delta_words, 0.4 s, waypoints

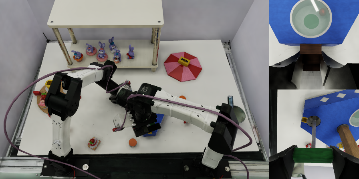R 57 791 341, 0 100 8, -36 -8 93, 66. L -47 905 487, 75 57 -34, -43 3 -90, 32. Camera 942, -1 85 53, 100 1 0

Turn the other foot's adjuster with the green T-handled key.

R left 3 down 16 away 2 tipnear 2 cw 1 tipright 3 close 11 L right 0 tipaway 0 close 12
